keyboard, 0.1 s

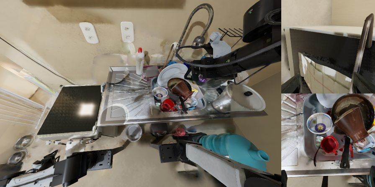R 246 232 234, -5 89 46, 100 1 8, 98. L -688 868 -91, -20 74 65, -10 -67 73, 60. Camera 550, 3 85 53, 100 -3 0

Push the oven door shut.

L> d4 r17 s9 e1 l1 z9
